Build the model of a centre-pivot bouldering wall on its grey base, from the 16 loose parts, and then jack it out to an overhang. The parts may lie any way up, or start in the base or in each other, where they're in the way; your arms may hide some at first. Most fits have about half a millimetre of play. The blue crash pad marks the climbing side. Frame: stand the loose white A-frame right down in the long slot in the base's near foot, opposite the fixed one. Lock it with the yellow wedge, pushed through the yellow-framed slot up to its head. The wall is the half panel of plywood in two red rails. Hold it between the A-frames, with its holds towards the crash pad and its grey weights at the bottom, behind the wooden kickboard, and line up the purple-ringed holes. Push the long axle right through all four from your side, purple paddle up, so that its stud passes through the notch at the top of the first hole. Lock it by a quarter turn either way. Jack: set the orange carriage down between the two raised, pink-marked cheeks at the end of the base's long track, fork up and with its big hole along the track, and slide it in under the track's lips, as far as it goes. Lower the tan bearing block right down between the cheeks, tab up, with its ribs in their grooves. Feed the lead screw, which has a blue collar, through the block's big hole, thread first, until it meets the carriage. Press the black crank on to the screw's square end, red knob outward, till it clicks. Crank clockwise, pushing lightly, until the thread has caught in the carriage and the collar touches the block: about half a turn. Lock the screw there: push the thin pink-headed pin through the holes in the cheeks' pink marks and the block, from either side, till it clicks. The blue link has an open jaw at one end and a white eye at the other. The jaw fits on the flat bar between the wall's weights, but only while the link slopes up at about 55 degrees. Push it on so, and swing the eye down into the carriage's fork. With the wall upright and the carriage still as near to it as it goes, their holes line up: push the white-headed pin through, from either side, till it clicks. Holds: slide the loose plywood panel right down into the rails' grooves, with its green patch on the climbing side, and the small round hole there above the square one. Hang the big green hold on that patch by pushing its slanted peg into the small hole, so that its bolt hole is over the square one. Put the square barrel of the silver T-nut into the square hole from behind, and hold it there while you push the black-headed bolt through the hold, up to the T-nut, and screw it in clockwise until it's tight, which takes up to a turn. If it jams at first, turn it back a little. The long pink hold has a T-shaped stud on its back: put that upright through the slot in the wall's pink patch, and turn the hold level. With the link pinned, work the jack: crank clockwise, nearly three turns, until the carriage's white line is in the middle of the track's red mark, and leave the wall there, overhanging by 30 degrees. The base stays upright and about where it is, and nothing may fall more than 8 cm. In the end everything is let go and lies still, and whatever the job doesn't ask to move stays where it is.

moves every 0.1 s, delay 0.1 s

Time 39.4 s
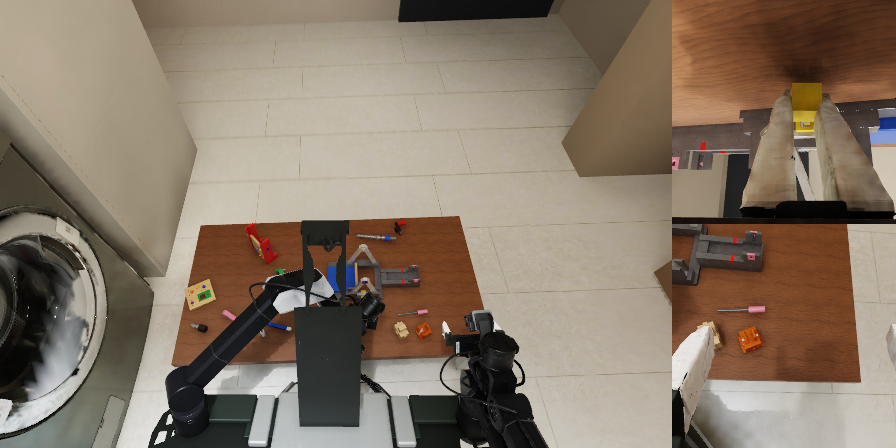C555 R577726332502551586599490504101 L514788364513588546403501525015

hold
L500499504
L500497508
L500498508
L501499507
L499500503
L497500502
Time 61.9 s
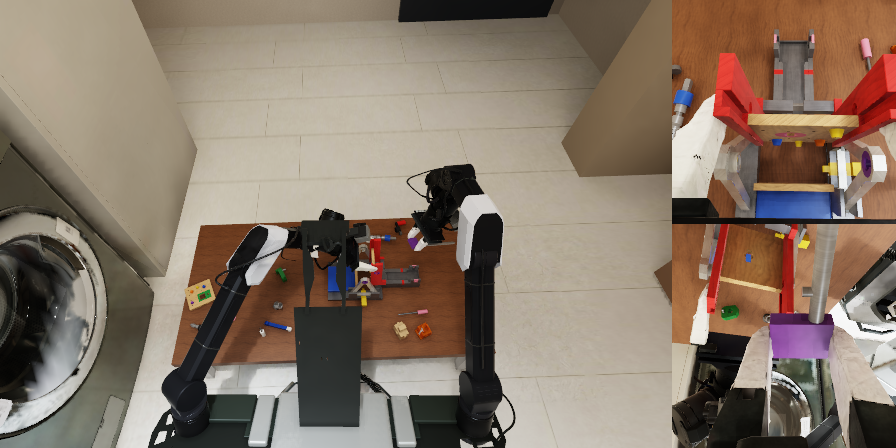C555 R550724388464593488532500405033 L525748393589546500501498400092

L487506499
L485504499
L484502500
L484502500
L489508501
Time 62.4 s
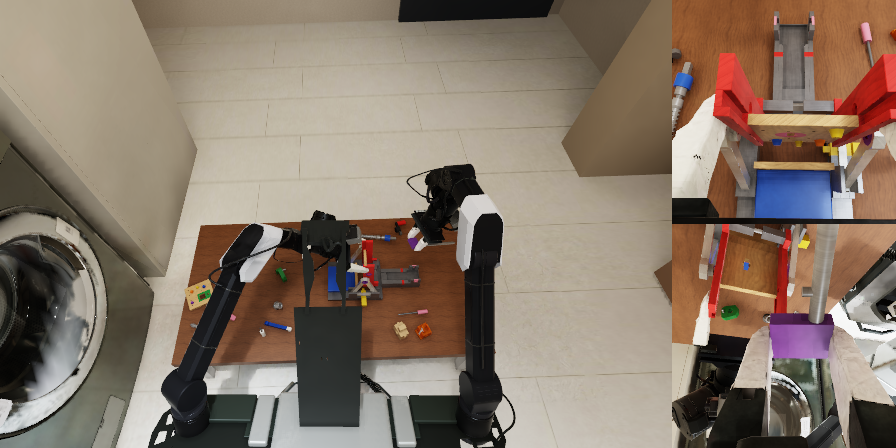C555 R550724388464593488532500405033 L518749394589546500501499400092

L495513502
L499517499
L499518497
L499514497
L499508498
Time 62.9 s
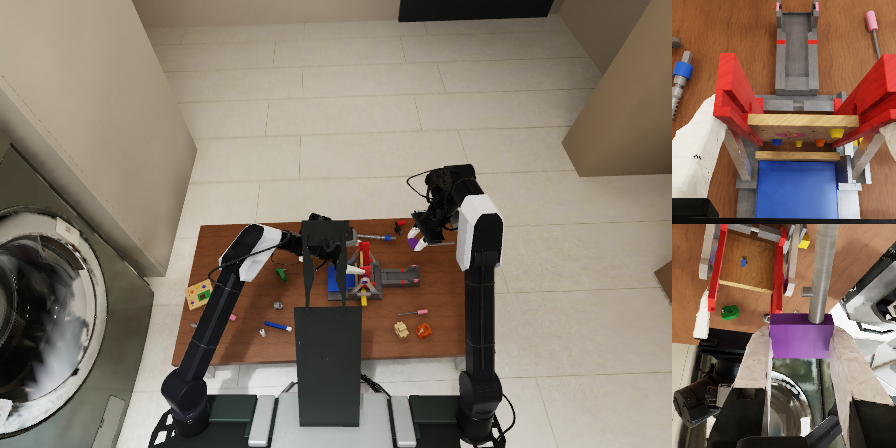C555 R550724388464593488532500405033 L517754394589546500501499400092

L500504498
L500504498
L500503498
L500503498
L500503498
L500503498
L500502498
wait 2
R496499504502499500490
R492498509504497501490
R479495508508493502490
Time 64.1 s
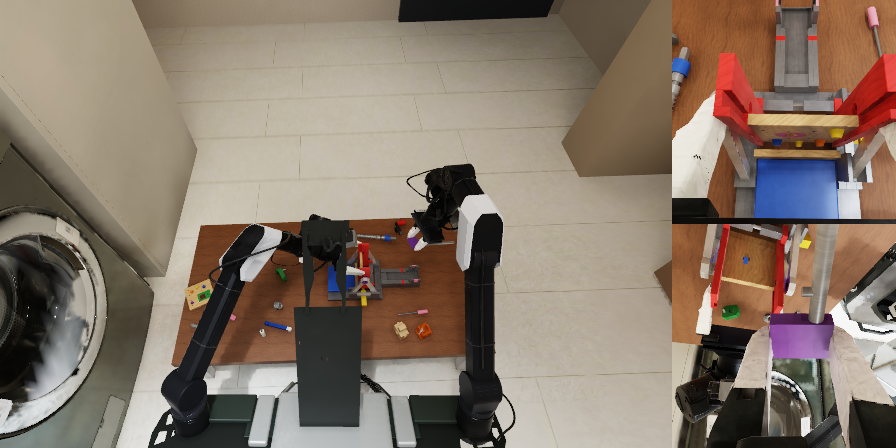C555 R548723390464593491533503406033 L517755394589546500501499400092

R468493503510489502490
R454492489510483503490
R448489480511480504490
R448491468511478504490
R451493461511478504490
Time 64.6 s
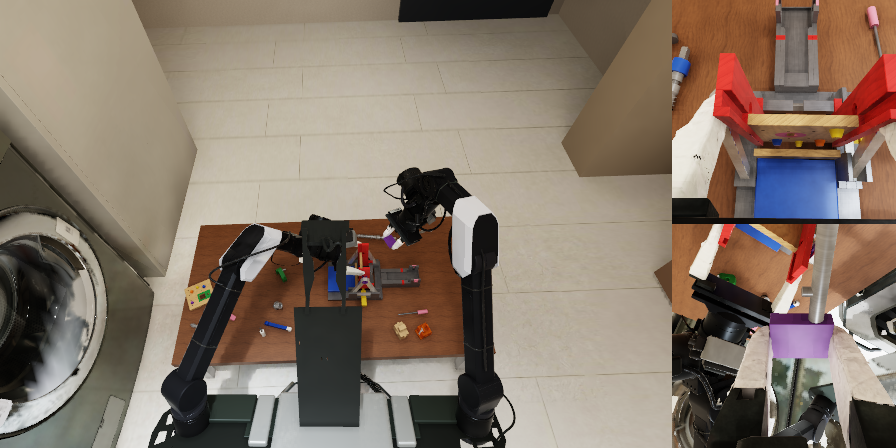C555 R528721385462593498556521420033 L517755394589546501501499400092

R456495452510478505490
R460498448510478506490
R468503443509479506490
R472506441509479506490
R480511439510480506490
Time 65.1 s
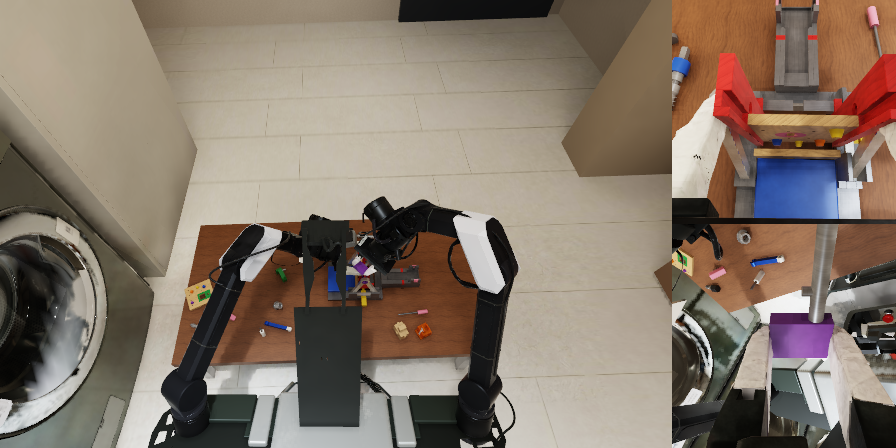C555 R509721361454589500577540450033 L517755394589546501501499400092

R484515439510481507490
R492522441509482506490
R497528444509483506490
R504538450508484505490
R508545456507485505490
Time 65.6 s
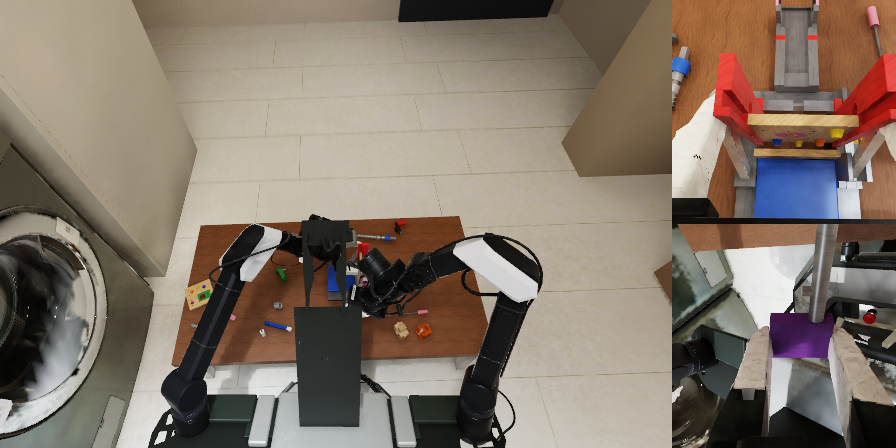C555 R504732336442582501580557483033 L517755394589546501501499400092

R514550468505488504490
R519554478504491502490
R523552494503495501490
R525548503502497501490
R523537512502500500490
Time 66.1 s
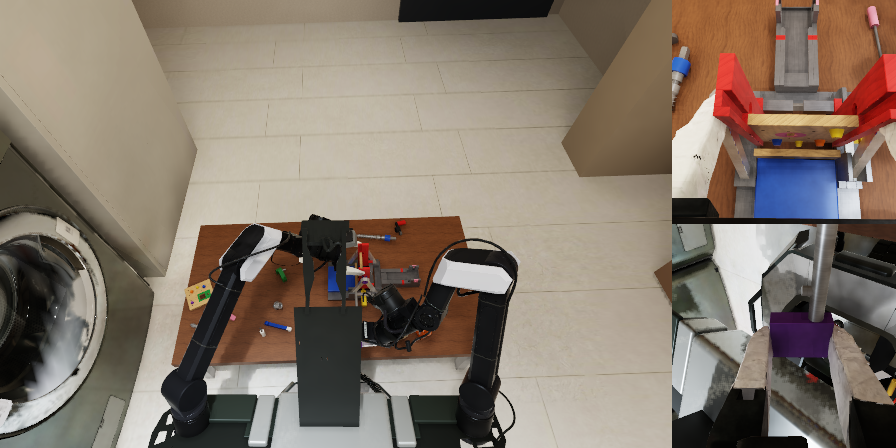C555 R510754329435576500576565502033 L517755394589546501501499400092

R519527515
R510514518
R504506520501501500490
R500501518
R500500514
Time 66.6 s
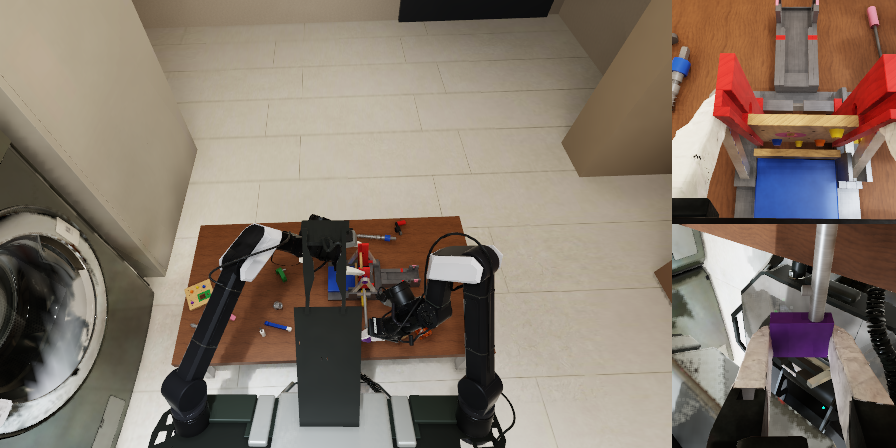C555 R515761336435576500576565502033 L517755394589546501501499400092

R500500509
R500500505
hold
hold
hold
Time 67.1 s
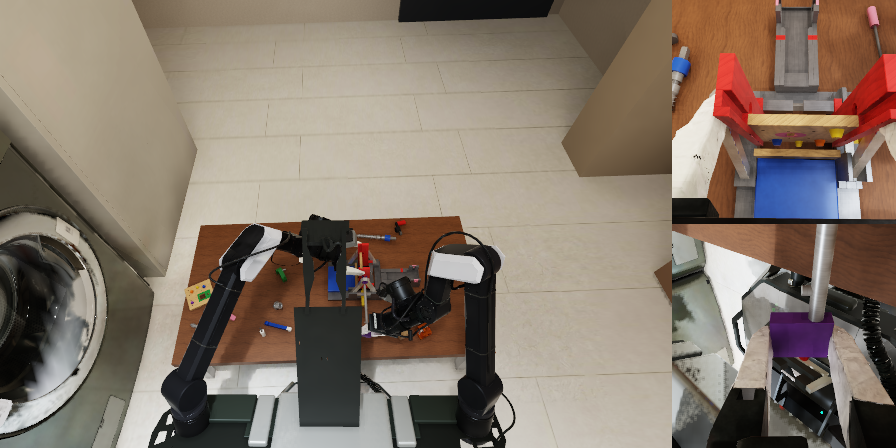C555 R516761338435576501576565502033 L517755394589546501501499400092

hold
R500501502
R501501503
R501500504
R501500503
R500501503
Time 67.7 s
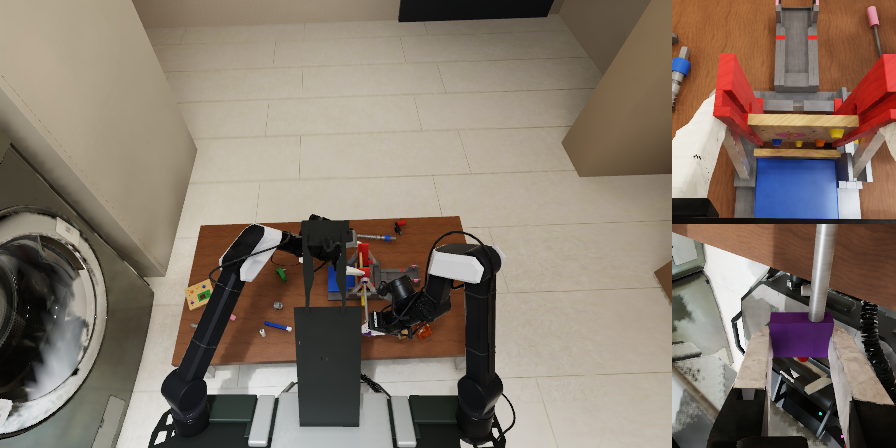C555 R516761339435576501576565502033 L517755394589546501501499400092

R500500504
R500499505
R500500506
R499501507
R500500508
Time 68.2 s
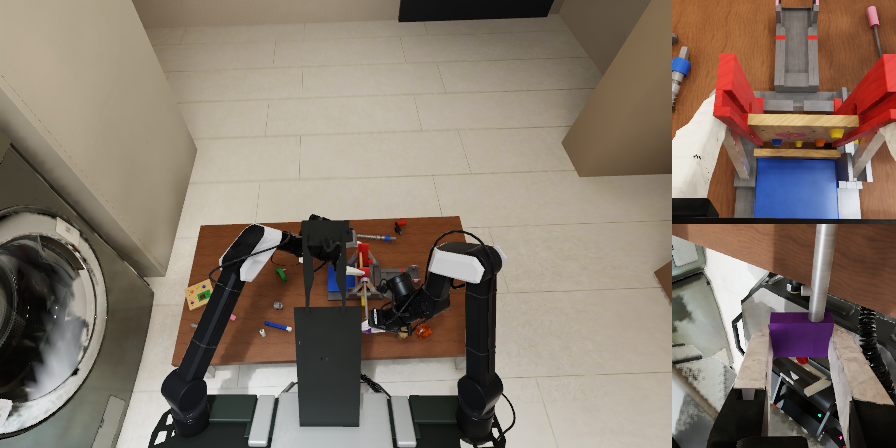C555 R516761341435576501576565502033 L517755394589546501501499400092

R500499510
R499499511
R499501510
R499501508
R500500508
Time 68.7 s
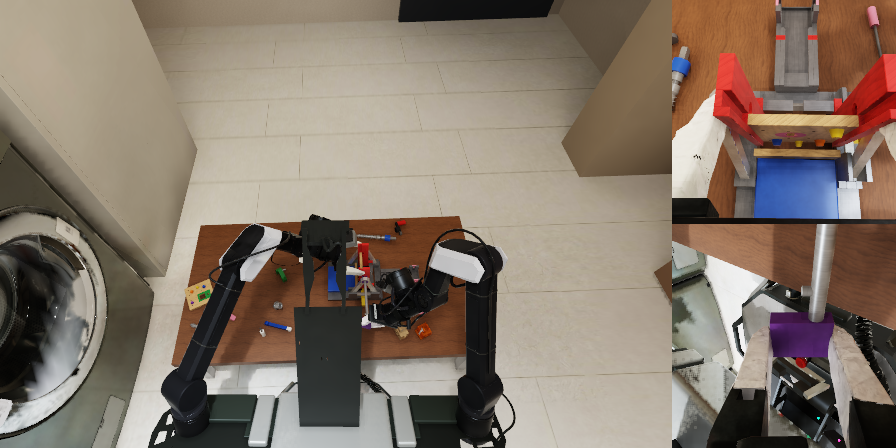C555 R516762345435576500576565502033 L517755394589546501501499400092

R500499506
R500499503
hold
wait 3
R500501502500500503490
R500501503499500506490
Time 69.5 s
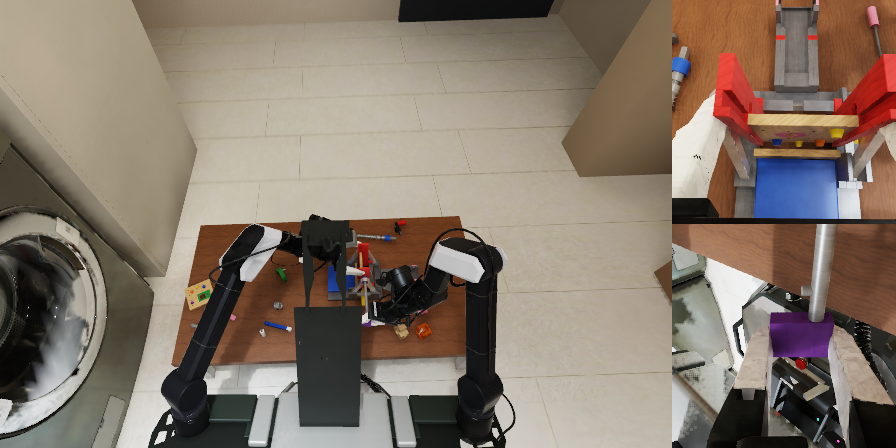C555 R516761346434575499575566501033 L517755394589546501501499400092

R500501507500500509490
R500500510501500510490
R500501513501501510490
R500500512500501510490
R500500511501501510490
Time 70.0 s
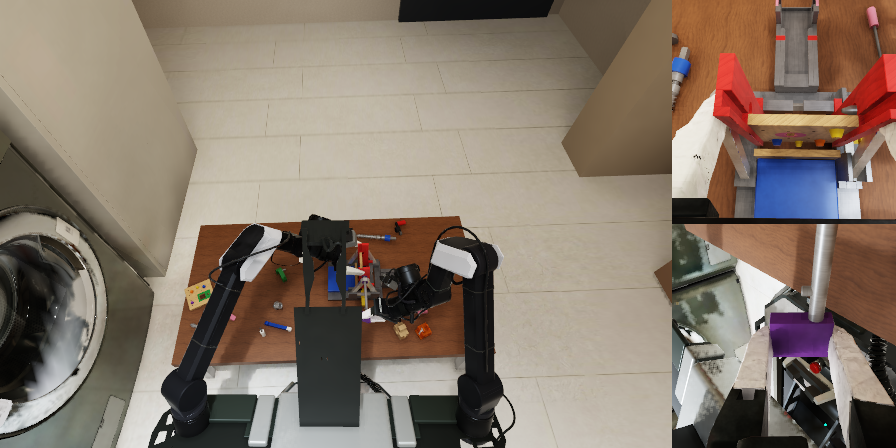C555 R516761350422563499563578501033 L517755394589546500501499400092

R500501510501500510490
R501501510500500510490
R500500511500501511490
R500500511501501511490
R501501511501500511490
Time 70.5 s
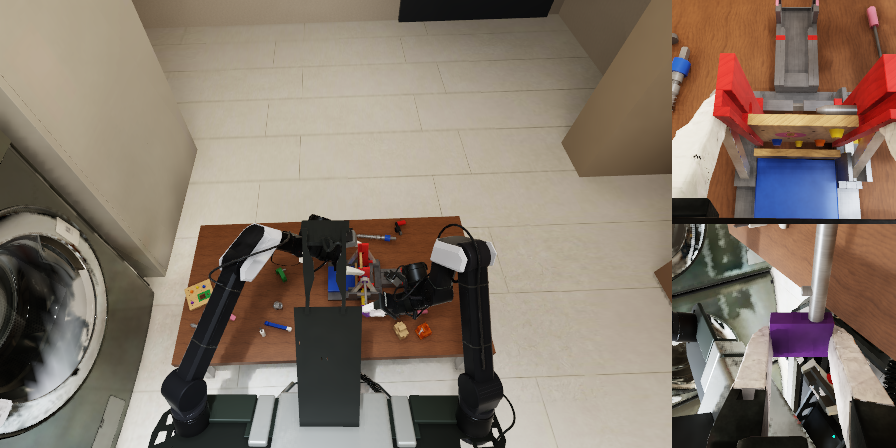C555 R516761354411546499546589500033 L517755394589546500501499400092

R501501512501500511490
R501501513501501512490
R501501512500501512490
R500501512500501512490
R500501512500501511490
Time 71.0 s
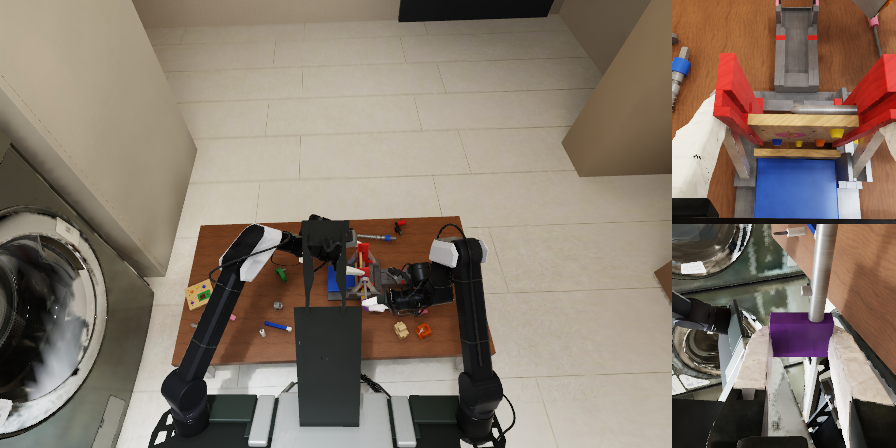C555 R516760359403526500526597500033 L517755394589546501501499400092

R501501510500500511490
R501501508500500509490
R501502507501500507490
R500501506501501506490
R500501506500501505490
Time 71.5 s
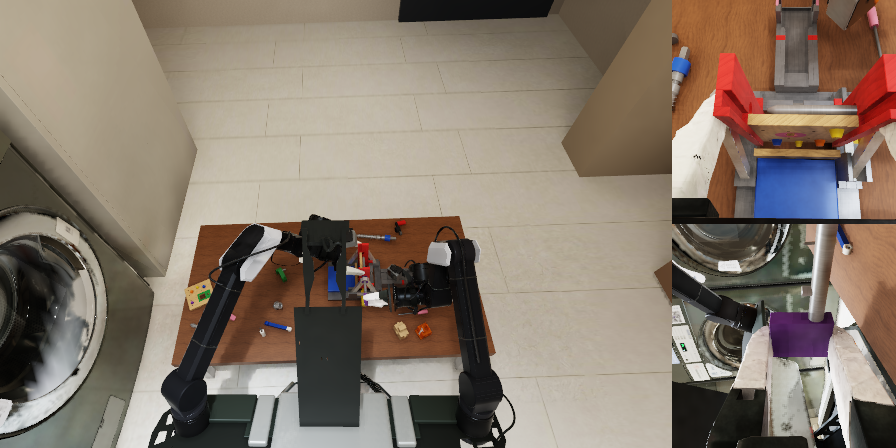C555 R516760363401511500511599500033 L517755394589546501501499400092

R501501504500500504490
R501501504499500504490
R500500508
R500498511
R500499508
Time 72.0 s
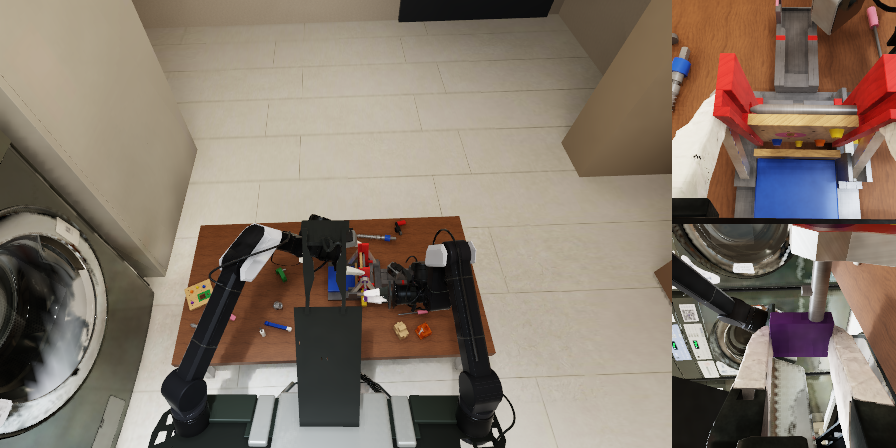C555 R516760366400505500505600500033 L517755394589546501501499400092

R500499504
hold
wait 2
R500500502
R500500505
R500499506
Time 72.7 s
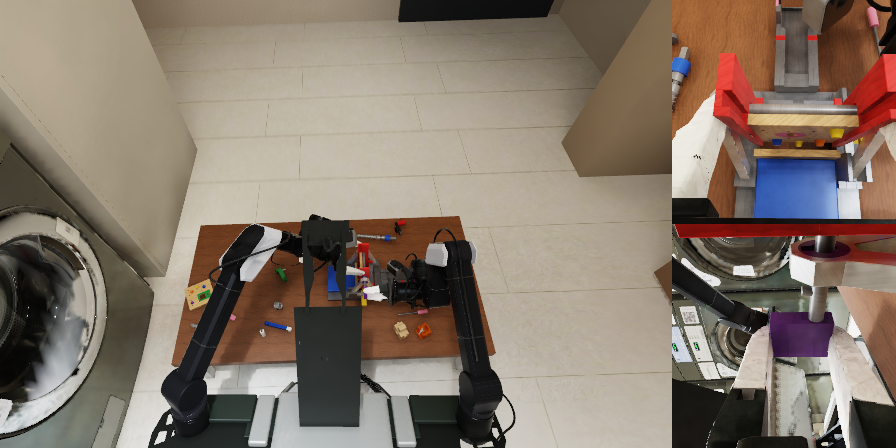C555 R516760368400506500506600500033 L517755394589546501501499400092

R500498506
R499500505
R499501506
R500499506
R500498506
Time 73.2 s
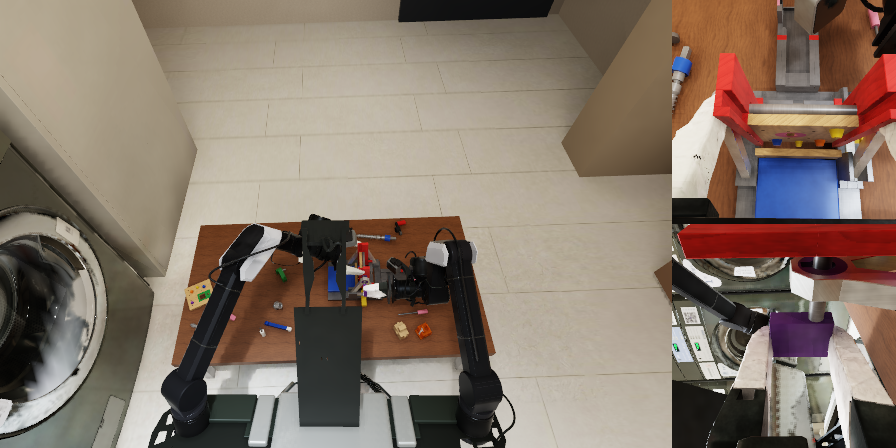C555 R516760370400505500505600500033 L516754394589546501501499400092

R500498504
R500499502
R500499502
R500499502
R500499502
R500499502
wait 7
R500500502
R500501504
R500500506
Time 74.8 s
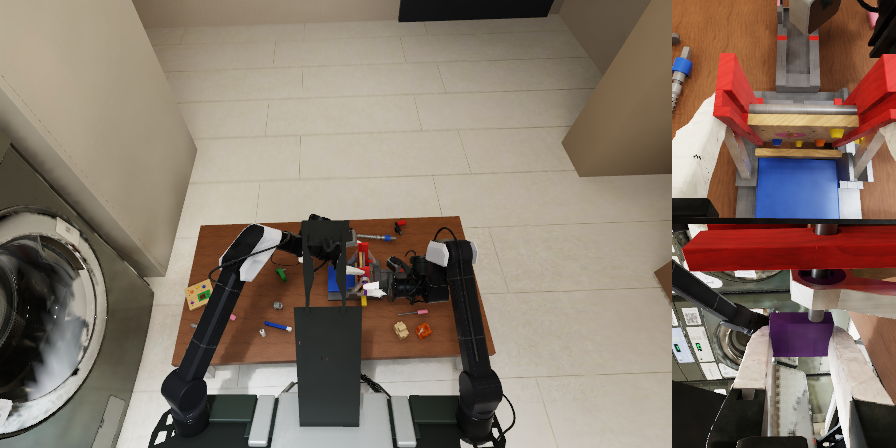C555 R516760370400505500505600499033 L516754394589546501502499400092

R500499509
R500500508
R500501507
R500500508
R500499508
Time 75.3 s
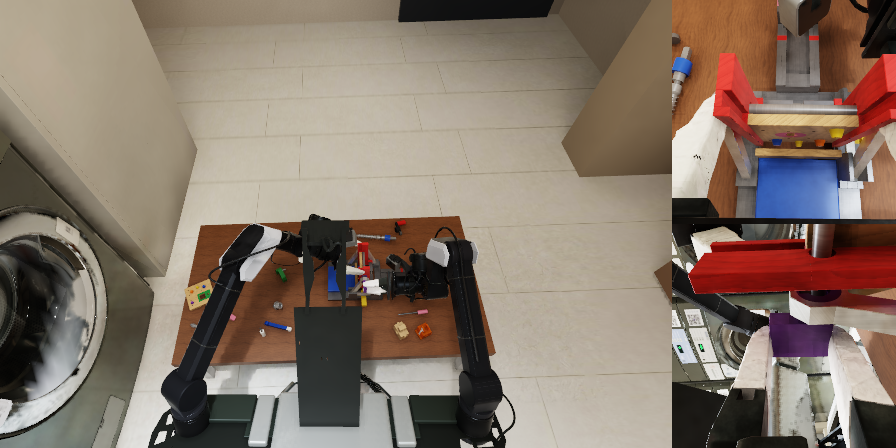C555 R516760374400506500506600499033 L517754394589546501501499400092

R500498501
hold
hold
hold
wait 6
L500500501500499500514
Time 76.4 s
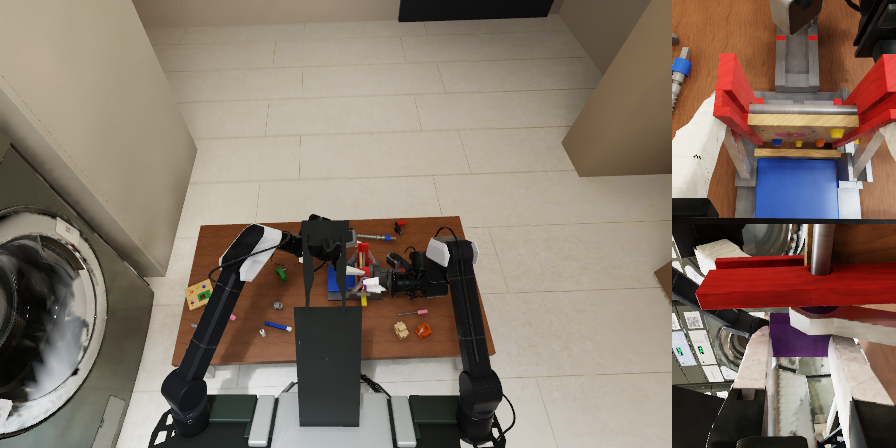C555 R516760374400506500506600498033 L517754394589546501501499400092

L500500500500499500510
L500500501501500500508
L498501502
R499499501501500497490 L491496504
R498499500500500495490 L484491504
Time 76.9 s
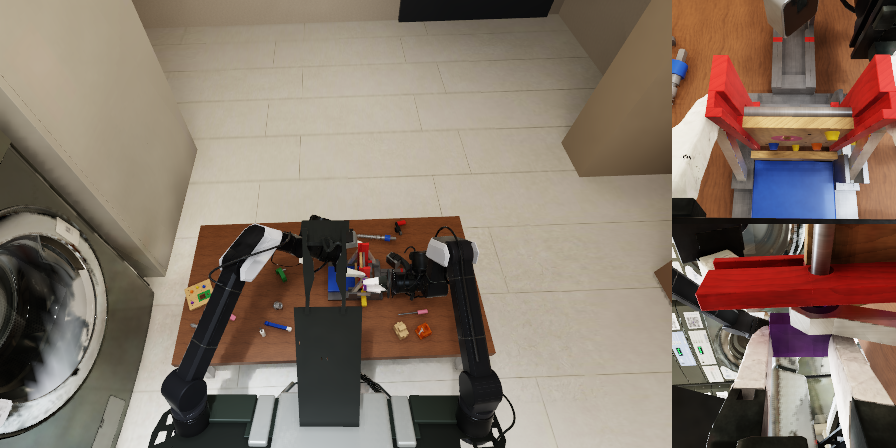C555 R516760374400507500507600499033 L517754393589545500500499400100

R498499500499499493490 L474485504
R498500500499499491490 L467481503
R498499500499499488490 L459477503
R498499500499499485490 L453474504
R498499500499499480490 L456478505
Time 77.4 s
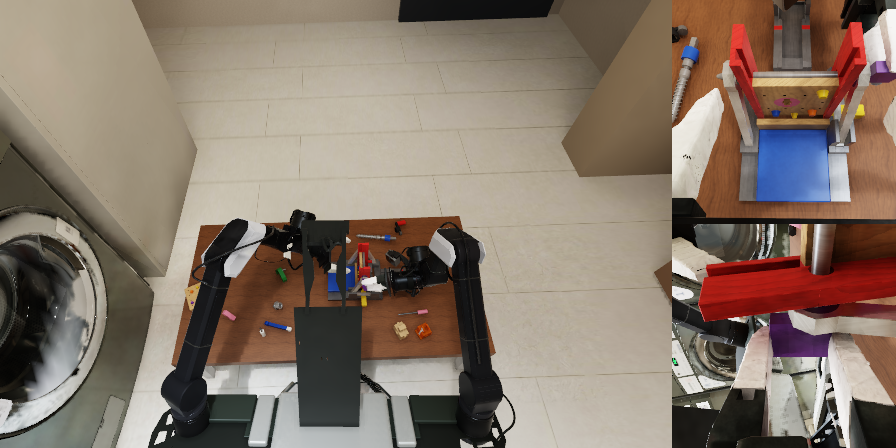C555 R516760374404528499528596499033 L501745394589545499500499400100

R498500500499500477490 L462482503
R497500500499500477490 L472491500
R498500500499500478490 L479497500
R498500500499500478490 L488500500
R498500500499500478490 L494501501
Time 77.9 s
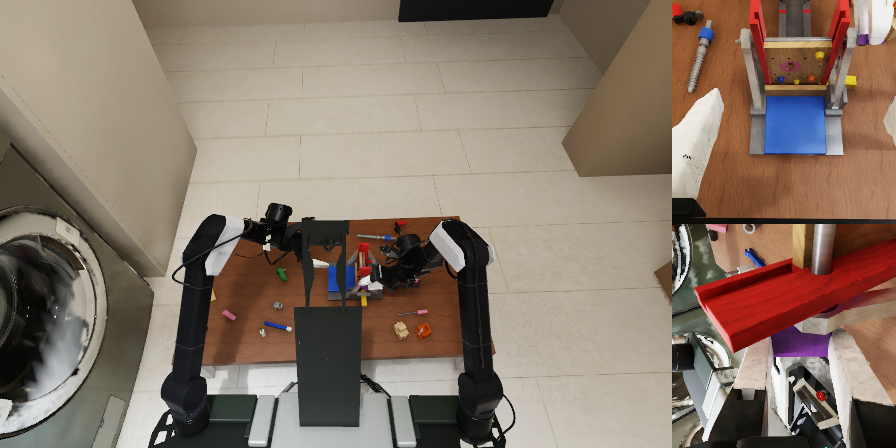C555 R516761374424565499565576499033 L489740394589545500501499400100

R498500500499500477490 L497501500
R497501499499500477490 L498501501
R497502499499501479490 L498500501
R497503499499501480490 L498500502
R497503499499500485490 L498500502
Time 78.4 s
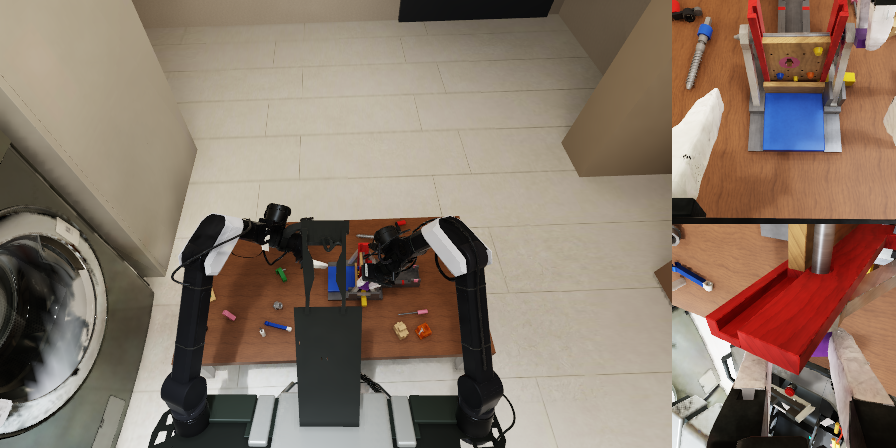C555 R516761374452588499588548499033 L489740394589545500501499400100

R497503498499500490490
R497503498499501496490
R498502499
R498503499
R498503499
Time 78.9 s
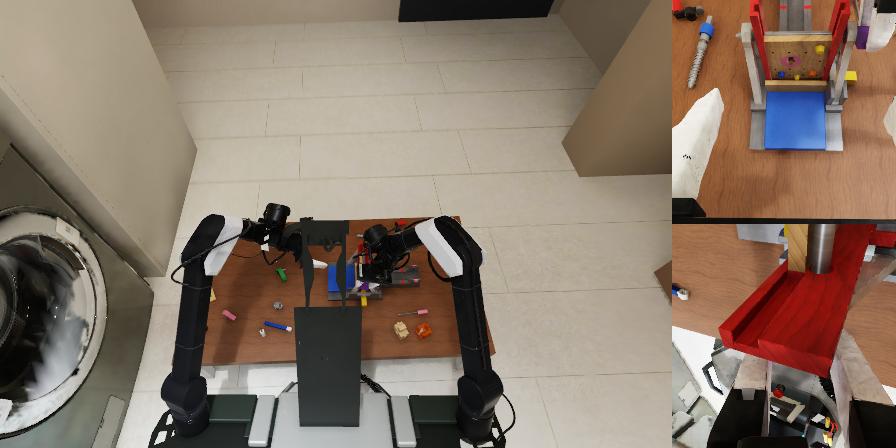C555 R516761374463593499593537499033 L489740394589546501501499400100

R498502499
R499503499
R499503499
R499503499
R500502499
R500502499
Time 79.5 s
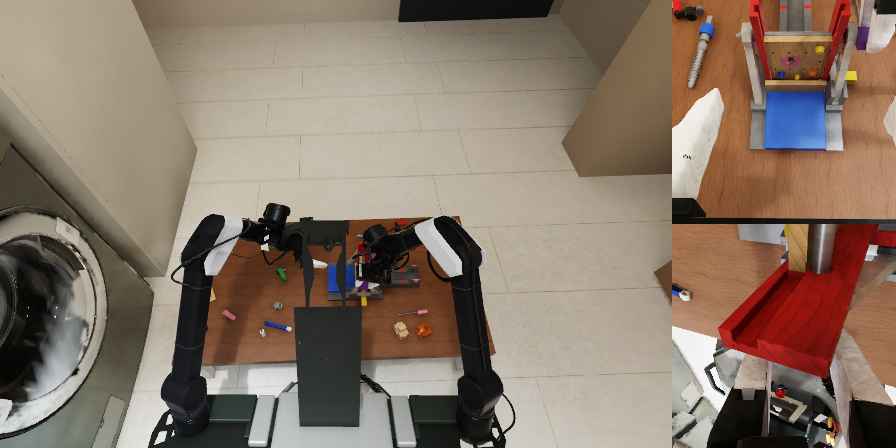C555 R516761374463593499593537498033 L489740394589546501501499400100

hold
R500501499499499500516
R500500500500500500516
R500500499500500499513
R504503491497498498500
R507496493497498498500
R509487497
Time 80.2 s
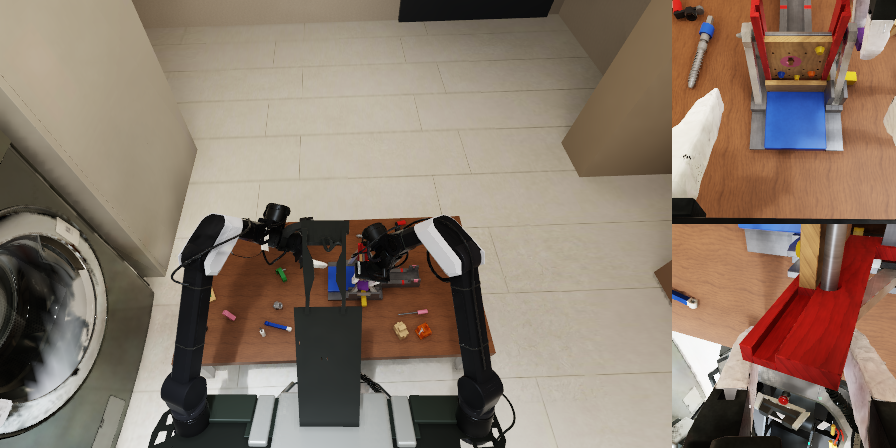C555 R515761375462593500593538498047 L489740394589546501501499400100

R510476501
R512470502
R519477495499507497513
R524485489498514493513
R531504480496521488507
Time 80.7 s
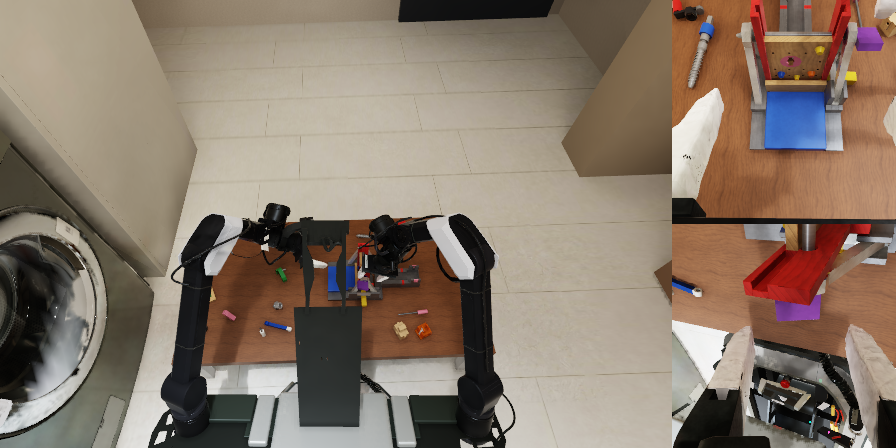C555 R523751374467594502594533488059 L489740394589546501501499400100

R533518476495525485500
R536524471495527485500
R537525470496527485500
R539522469499527485500
R539520469500526486500
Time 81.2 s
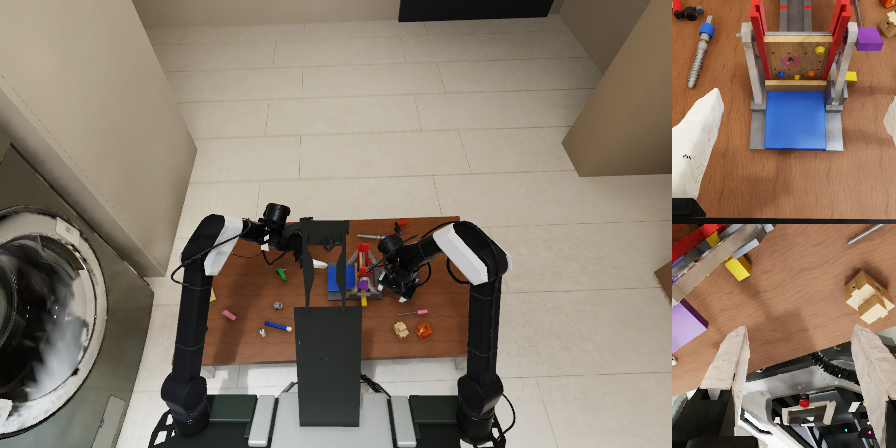C555 R539760363495600508580509440060 L489740394589546501501499400100

R540519466501526487500
R541518467503526486500
R538520468503522488500
R534522470503519490500
R525525479501512493500
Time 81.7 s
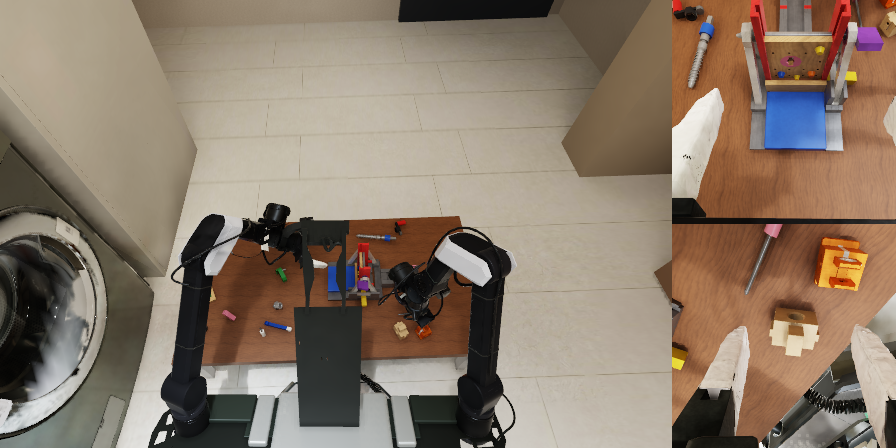C555 R557770351519597513546503411060 L489740394589546501501499400100

R516527486499504496500
R509521493
R507515493
R504508496
R503503496
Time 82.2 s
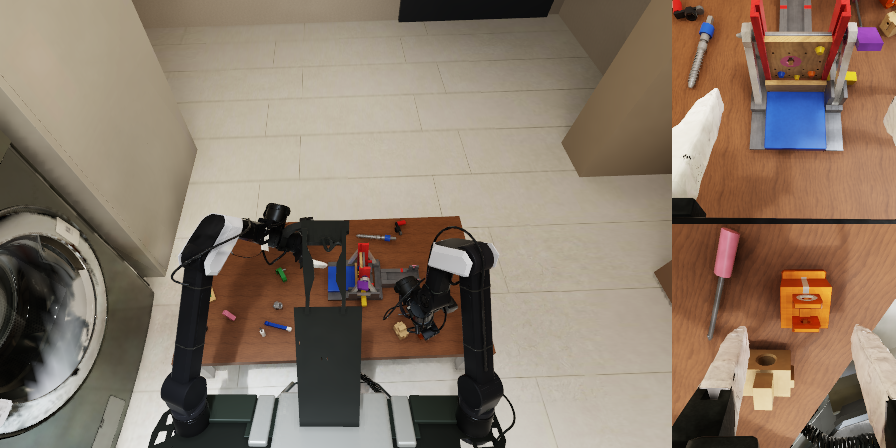C555 R561778348523597512542502409060 L489740394589546501501499400100

R502501496
R502501496
R501501496
R501501496
R501500497
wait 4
R501506500
R502511501
